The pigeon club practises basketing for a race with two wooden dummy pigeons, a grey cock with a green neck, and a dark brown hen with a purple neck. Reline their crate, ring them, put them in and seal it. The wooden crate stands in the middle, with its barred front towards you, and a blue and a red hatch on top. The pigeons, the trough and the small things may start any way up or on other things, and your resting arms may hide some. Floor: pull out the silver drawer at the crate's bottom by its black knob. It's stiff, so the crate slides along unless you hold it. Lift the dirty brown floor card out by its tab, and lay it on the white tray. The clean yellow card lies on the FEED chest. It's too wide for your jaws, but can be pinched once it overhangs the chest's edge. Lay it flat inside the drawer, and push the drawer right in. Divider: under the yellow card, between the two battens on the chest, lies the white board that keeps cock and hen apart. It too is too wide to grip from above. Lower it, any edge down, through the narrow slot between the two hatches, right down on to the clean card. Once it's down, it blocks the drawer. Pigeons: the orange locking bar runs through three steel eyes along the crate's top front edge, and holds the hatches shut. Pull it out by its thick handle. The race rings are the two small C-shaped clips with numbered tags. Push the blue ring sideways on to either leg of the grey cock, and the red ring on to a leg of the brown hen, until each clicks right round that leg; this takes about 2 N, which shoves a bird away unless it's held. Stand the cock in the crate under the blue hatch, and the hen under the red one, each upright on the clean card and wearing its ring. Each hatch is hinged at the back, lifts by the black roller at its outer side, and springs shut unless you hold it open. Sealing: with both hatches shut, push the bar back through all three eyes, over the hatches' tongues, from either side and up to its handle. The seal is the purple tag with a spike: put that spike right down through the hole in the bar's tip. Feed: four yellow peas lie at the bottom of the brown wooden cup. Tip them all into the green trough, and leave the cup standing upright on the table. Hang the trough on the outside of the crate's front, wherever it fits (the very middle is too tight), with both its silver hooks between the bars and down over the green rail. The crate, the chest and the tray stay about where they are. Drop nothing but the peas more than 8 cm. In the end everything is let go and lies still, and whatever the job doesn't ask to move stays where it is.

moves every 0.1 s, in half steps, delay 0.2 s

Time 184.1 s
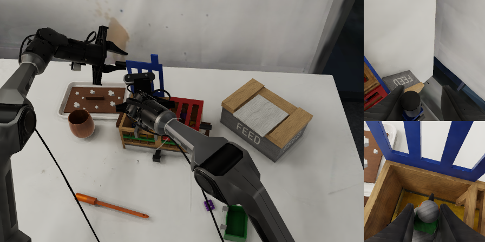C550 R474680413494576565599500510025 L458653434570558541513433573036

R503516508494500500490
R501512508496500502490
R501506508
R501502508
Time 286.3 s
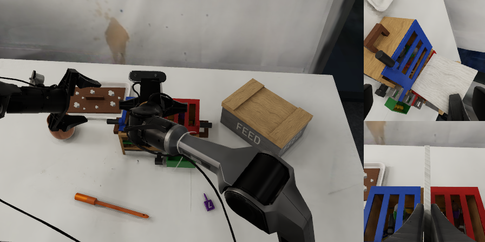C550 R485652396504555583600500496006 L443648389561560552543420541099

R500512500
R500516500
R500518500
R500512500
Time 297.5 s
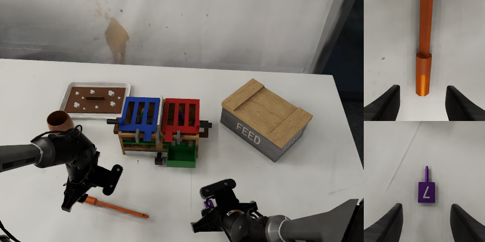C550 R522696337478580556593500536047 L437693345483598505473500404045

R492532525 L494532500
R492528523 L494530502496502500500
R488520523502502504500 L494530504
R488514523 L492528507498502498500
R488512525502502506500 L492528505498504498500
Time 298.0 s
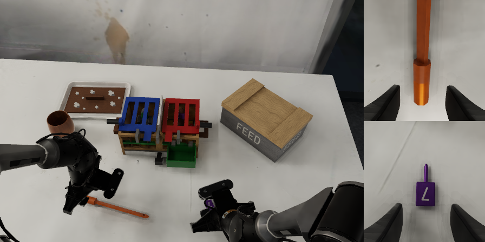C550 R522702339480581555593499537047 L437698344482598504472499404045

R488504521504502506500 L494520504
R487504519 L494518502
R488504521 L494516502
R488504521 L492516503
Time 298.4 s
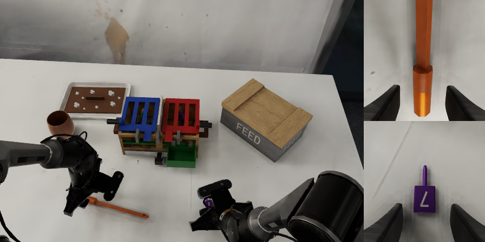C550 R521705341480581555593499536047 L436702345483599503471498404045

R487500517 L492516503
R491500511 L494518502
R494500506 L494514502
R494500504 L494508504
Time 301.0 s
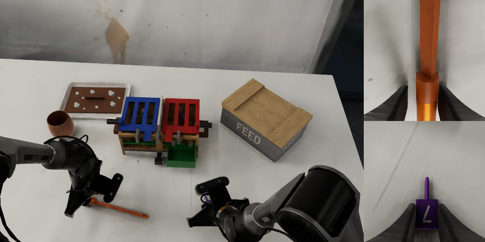C550 R520703343479580556593500536021 L435706346485599505470500405018

R491460517490526527490 L496502494496500502483
R491468519490528529490 L496502494496500502483
R491474519490530531490 L496502494
R490474521490532531490 L496502494
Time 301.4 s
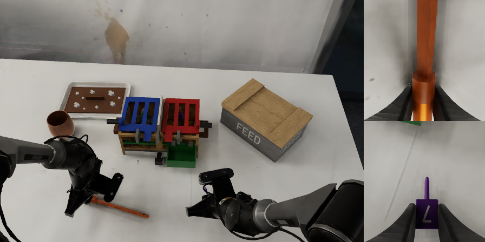C550 R519697346476581554596513523021 L435706346485599505470500405018

R490474521488532531490 L496480494
R490472521488530531490 L494458496498500502490
R490472521489530533490 L483444519512496499490
R490472521489530533490 L478434546528492496490
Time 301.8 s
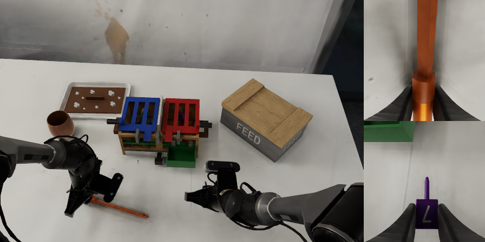C550 R518695349473581553596529504021 L434705346483598503470498405018

R491478515494520523490 L483448543524492494490
R491478515494520523490 L478454554530490496490
R491476517492522525490 L475454566538490493490
R491476515494516521490 L482460558534490493490
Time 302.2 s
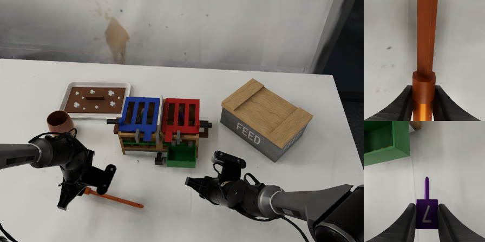C550 R517692351470580551590542488021 L431698351484598513474508404018

R491474517492518523490 L481460560537492491490
R489472519490522527490 L475456564539490491490
R491476517494520523490 L480462554534492493490
R491476517492522525490 L479458560536490493490
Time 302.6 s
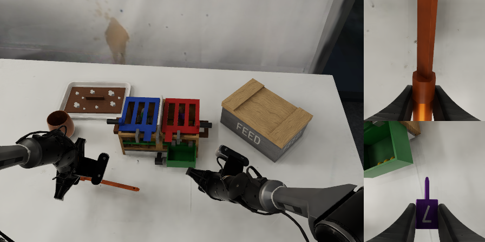C550 R516690354466580550582551475021 L426694360486594530480527406018

R489474519488524527490 L475452568541490491490
R491476517492518523490 L480458556535492491490
R489476517490520525490 L481454560537492491490
R489476519486524527490 L475450568541490491490
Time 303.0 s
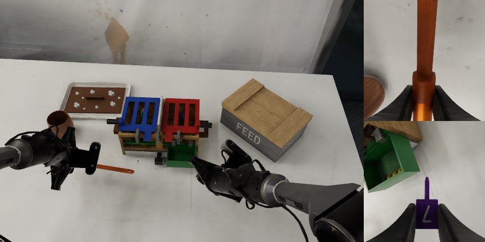C550 R515687357462578550571559462021 L422689370486588546486544411018

R491478515488520523490 L480456556535492491490
R491480515486520523490 L481452560537492491490
R489480517484520525490 L477448566541490491490
R491482515487516519490 L482456556533490491490
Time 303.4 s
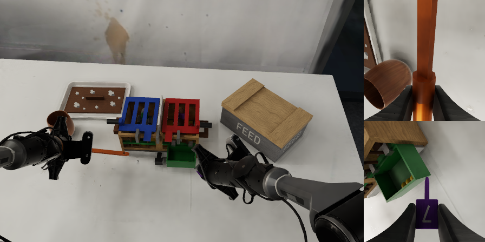C550 R514684359458577549558564449021 L418685378487579560491559420018

R489480517486518521490 L499470534522494494490
R489478519484522525490 L511482515510500497490
R490474523478526532490 L517486509506500498490
R488472523477526534490 L518488505
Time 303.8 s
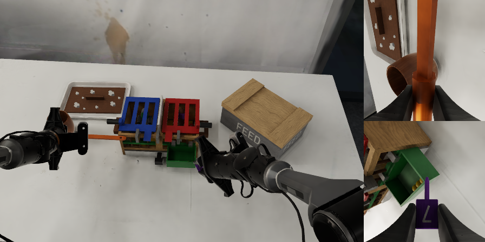C550 R512681362454575547543565438021 L416681385487571569496569428018

R486472523475526534490 L514486505
R484472523475526534490 L506486506504496500490
R484470523475526534490 L498486506504494500490
R484470523473526534490 L497484508506496502490
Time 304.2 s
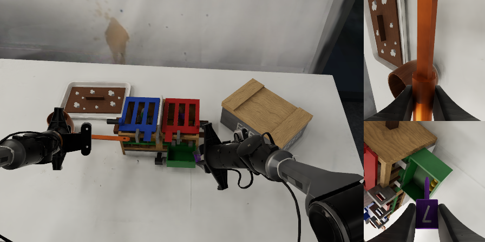C550 R511678367448573545521561424021 L419681385489571569495569428018

R484468525471526534490 L495484508506496502490
R484468525471524534490 L495484508506496502490
R484468525471522534490 L495484508504496502490
R484468523470522532490 L494484506504496502490
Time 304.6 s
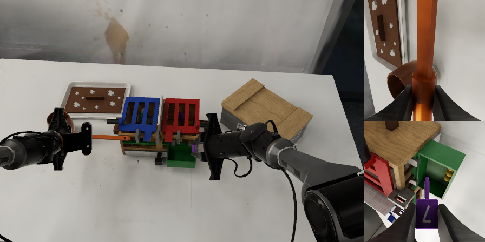C550 R509674371442570542498550414021 L419681385489571569496569428018

R484468525469522535490 L496484506504498504490
R484466525467522535490 L497484508506496502490
R484468523468518533490 L495484508506496502490
R483468519472516528490 L497484508506496502490
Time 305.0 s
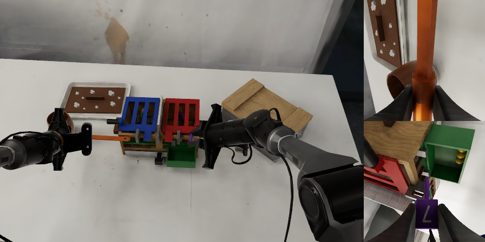C550 R507670376435566538480533408021 L419682384489572569496569428018

R485472515476512524490 L497484508504496502490
R489480509485508515490 L494484506504496502490
R491482509487506513490 L495484508504498502490
R491482509487506513490 L497484508506496502490
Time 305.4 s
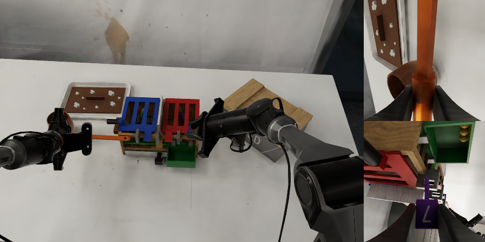C550 R506667379431563534469517406021 L419682384489572569495569428018

R491480511485506515490 L499482508506496502490
R491480509485506515490 L497484508506496500490
R491480509485506515490 L497484508506496502490
R492484505491504511490 L497484508506496502490
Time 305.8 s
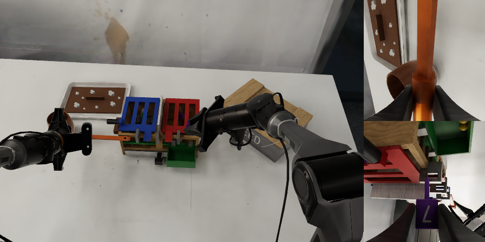C550 R505665381428562532466508406021 L419682384488572569496569428018

R494486502497502508490 L497484508
R494488500498502506490 L496484506
R494488500 L496484506
R494490498 L494484506
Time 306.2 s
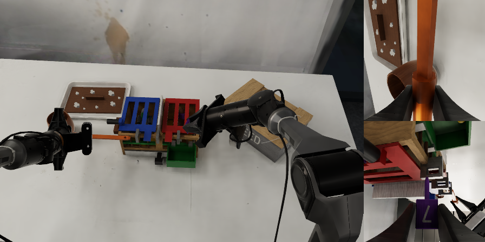C550 R504664381427561531464503407021 L419682385488571569497569428018

R494490498 L494484506
R494490500 L494484506
R494490498 L496484506
R494490498 L496484506
R494490500 L496486506
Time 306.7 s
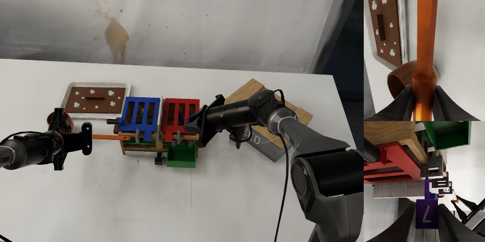C550 R504664381427561531463503407021 L419681385488571569496569428018

R494490498 L498486506
R494490498 L498486506
R494490498 L498486506
R494490498 L503486508
R494490500 L507484508
R494490498 L511484509504498498490
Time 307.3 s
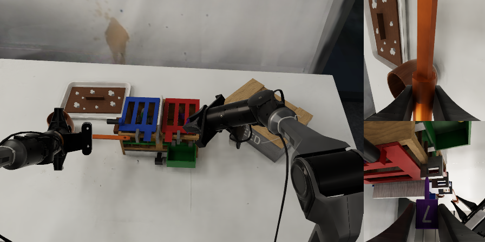C550 R504664381427561531463503407021 L419681385488571569496569428018

R496492498 L513484509
R496494498 L509484509
R496494498 L505486508
R496494498 L501486508
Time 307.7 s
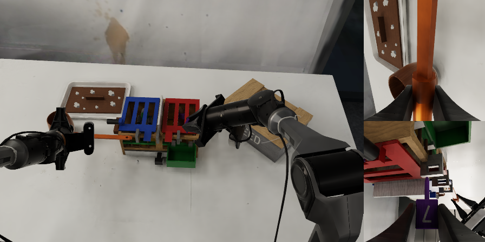C550 R504664381426560531463502407021 L421681385489571569496569428018

R496494498 L499486508
R498494498 L499486508
R498494498 L499486508
R498496498 L499486508
R498496498 L499486508
R498496500 L501488508
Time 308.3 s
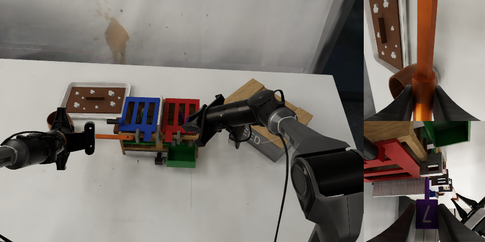C550 R504664381426560531463502407021 L421681385488571569497570428018

R498496500 L500490506
R498496500 L500490506
R498496500 L500490504
R498496500 L500490504
R498496498 L500490506
L500490506
L500490506
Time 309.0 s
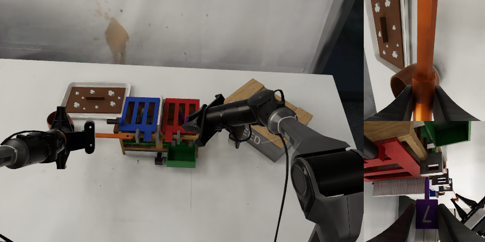C550 R504664381426560531463502407021 L421681385488571570497570428018

L500492504
L500492504
L500492504
L500492504
L498492504
L498492504
L500492504
L500492504
L500492504
L500490506
L500490506
L500492506
L500492504
L500492504
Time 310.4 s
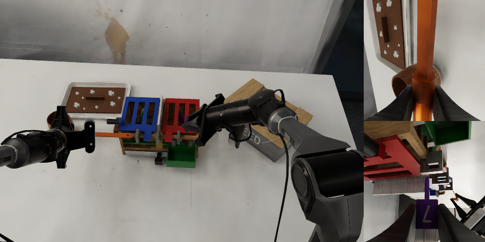C550 R504663381426559531463502407021 L421680385488571570497570429018

L500494504
L500494504
L500494504
L500494502
L500494502
L500494504
L500494504
L500494502
L500494502
L502494502
L506494502
L512494501
L516494503
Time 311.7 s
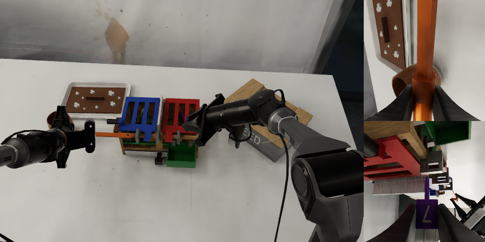C550 R504663381426559531463502407021 L422680385488571570496570429018

L512494503
L510496503
L512496503
L516496503
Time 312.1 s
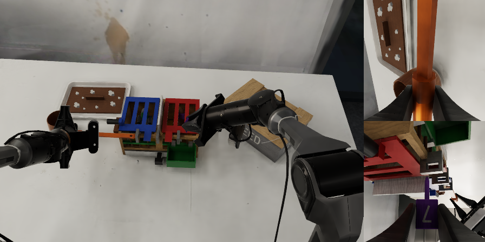C550 R504663381426559531463502407021 L424680385488570570496570429018

L520496502
L514496501
L508498501
L502498502
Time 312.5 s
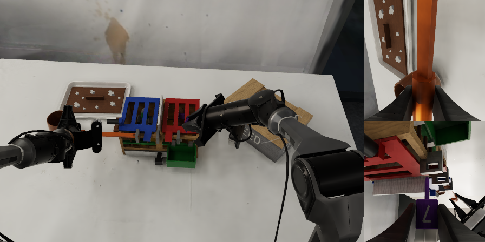C550 R504663381426559531463502407021 L426680385488570570497570429018

L502496502
L502496502
L502496502
L502496502
L502496502
L502496504
L500496502
L502496502
L502496502
L500496502
L500496502
L514496503
L528496502
L538496501
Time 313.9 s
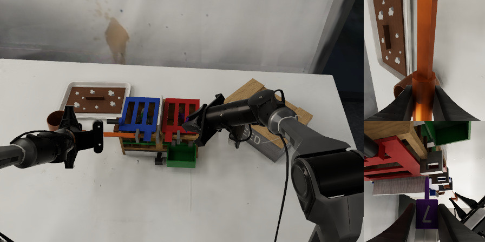C550 R504663381426559531463502407021 L427680385488570570497570429018

L540498499
L538498499
L534498499
L522498500
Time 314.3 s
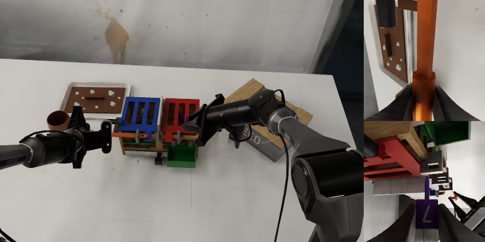C550 R504663381426559531463502407021 L433680385488570570496570429019

L516498501
L516498501
L518496501
L518498501
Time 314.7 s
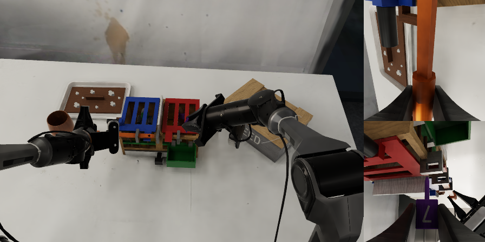C550 R504663381426559531463502407021 L437680385488570570496570429019

L512498499
L512498499
L514498501
L510498501
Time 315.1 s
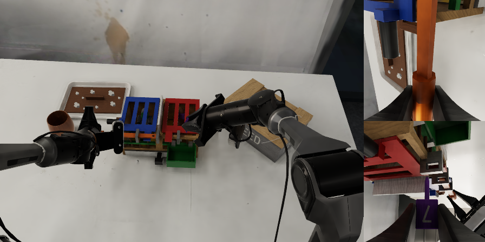C550 R504663381426559531463502407021 L440680385488570570496570429019

L506498502
hold
hold
hold
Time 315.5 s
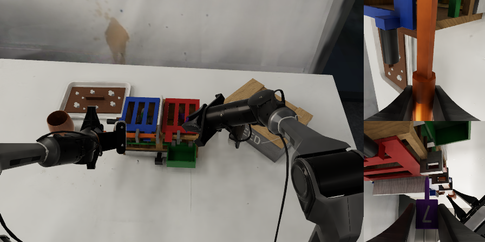C550 R504663381426559531463502407021 L441680385488570570497570429019

L514498499
L528498500
L536498499
L540498499
L536498497
L532498497
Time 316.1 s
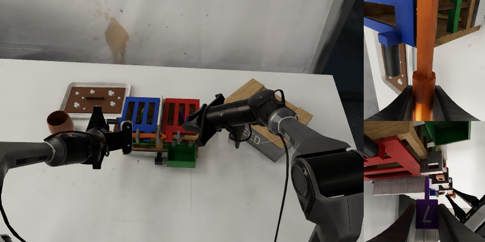C550 R504663381426559531463502407021 L446680385487570570496570429018

L520498498
L516498499
L514498499
L518498501
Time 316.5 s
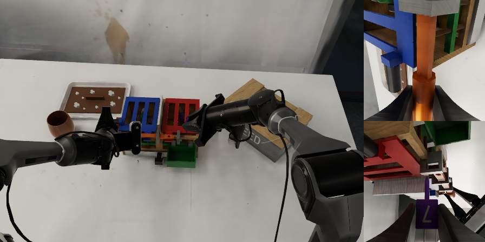C550 R504663381426559531463502407021 L451680384487570570496570429018

L518498501
L512498501
L512498499
L514498499
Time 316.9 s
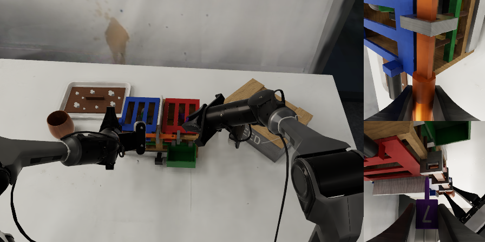C550 R504663381426559531463502407021 L454680384487570570496570429018

L512498499
L506498500
hold
hold
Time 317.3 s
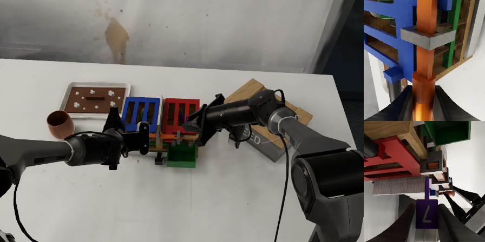C550 R504663381426559531463502407021 L455680384487570570496570429018

hold
L510498501
L520498500
L518498499
L518498499
L518500499
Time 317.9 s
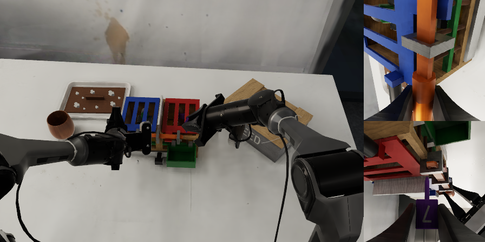C550 R504663381426559531463502407021 L458680384487570570496570429018

L518500501
L516500501
L514498499
L516498499
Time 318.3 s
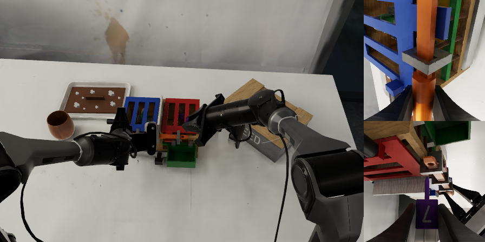C550 R504663381426559531463502407021 L460680384487570570497571429018

L516498499
L512498501
L506500500
L504500502
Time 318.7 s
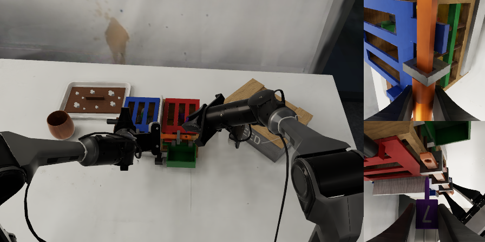C550 R504663381426559531463502407021 L462680384486570570497571429018

L504500502
L504500502
L504500502
L504500502
L504500502
L504500502
L504500502
L504500500
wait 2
R500506500 L504500500500502498527
R500510500 L504500500500502498527
R500516502500500502490 L504500500500502498520
R500518502
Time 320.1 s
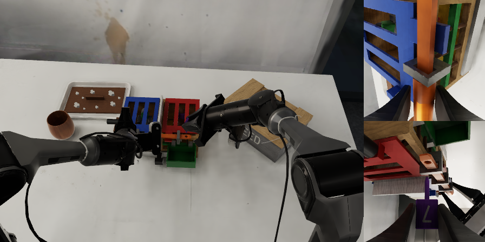C550 R504663381426559531463502407021 L463679384486570570497571429041

R500522504
R500526504500500502490
R500522506 L503490486
R502516506 L502480476
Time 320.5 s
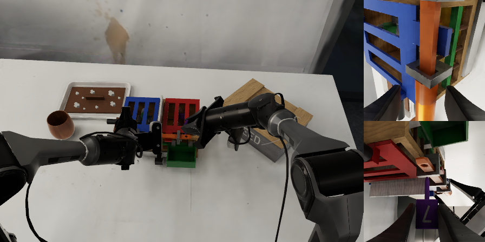C550 R503665380424558530464502407021 L463679384487570570497571429043

R504512506 L502474470
R504510506 L494478476
R504510506 L488480479
R504510506 L488482479
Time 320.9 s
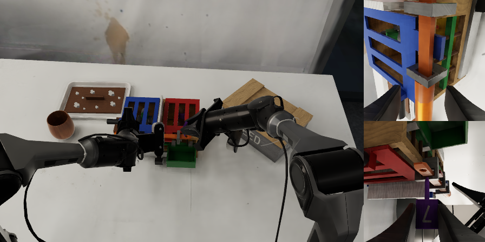C550 R503666380424557530464501407021 L466677381489570571497571430043

R505510508 L488482479
R505510508 L488484481
R505508508 L488484481
R505508508 L488484481
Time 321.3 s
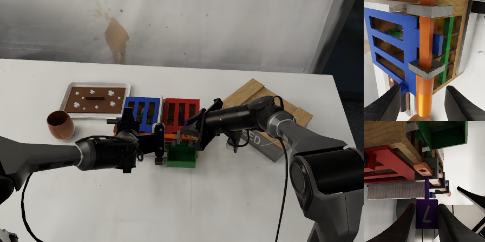C550 R503666380424557530464501407021 L466674379489570571497571430043

R505508508 L489486483
R505508508 L487490487
R505508508 L487492491
R504508506 L487494493
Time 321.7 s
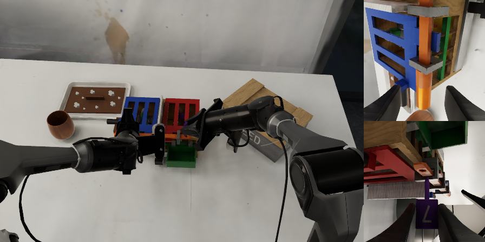C550 R503666380424557530464501407021 L466673377489570571497571430043

R504504506 L488496495
R502502504 L488496495
R502502504 L488496495
R502500504 L488496495
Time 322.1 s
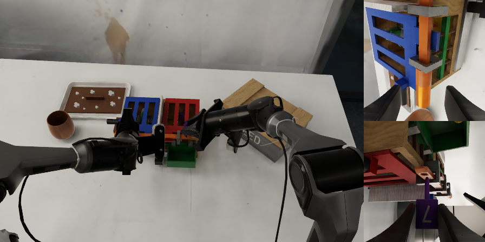C550 R503667381424558530464501407021 L466672377489570571497571430043

R502500504 L488496495
L490496495
R502500504 L492500497
L496500498
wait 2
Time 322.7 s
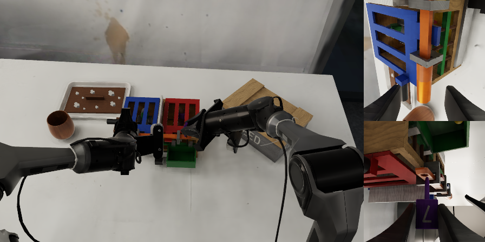C550 R503667381424558531463501407021 L465672376488570571497571429043

hold
R504498504
R506498506502500498490
R504500506
R502498504
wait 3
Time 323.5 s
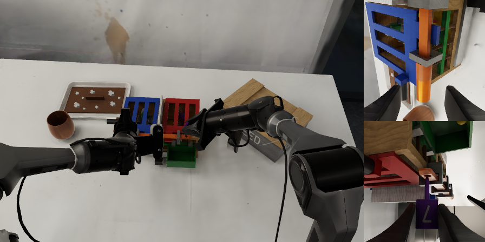C550 R504667382425558531463502407021 L465672376487570570497571429043

R502504502
R502508500
R500510500
R500514500
R500516500
R500520500
